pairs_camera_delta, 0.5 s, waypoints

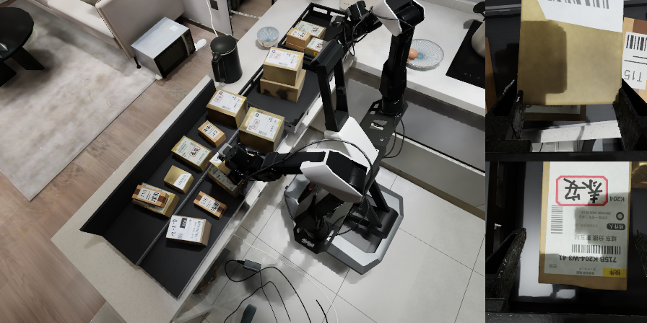R 419 -554 1155, -48 3 88, 54 -78 32, 90. L -37 25 861, -44 -3 90, 64 -72 29, 62. Camera 929, -11 -42 -90

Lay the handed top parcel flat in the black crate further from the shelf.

R: position x=-100 y=+42 z=-101 rotation rx=+4.9 ry=-12.6 rz=-27.7 | L: position x=+28 y=-119 z=+1 rotation rx=+2.8 ry=+7.8 rz=+34.3 grip=-41
